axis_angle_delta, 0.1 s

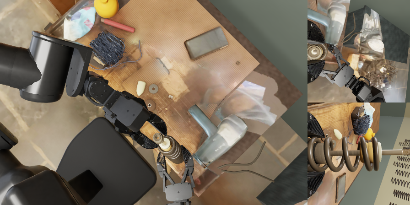R 346 -119 138, 55 79 -28, 83 -51 20, 59. L 339 -50 324, 9 -74 -66, -99 -16 4, 28. Camera 347 -32 1061, 6 7 -100, 73 -68 0

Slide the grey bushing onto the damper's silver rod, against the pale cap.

right position: 0.0 0.0 0.0; rotation: 0.62 -0.77 0.15 0.1; gripper: 1.8
left position: 0.1 -0.2 0.0; rotation: -0.79 -0.58 -0.19 0.3; gripper: 1.5
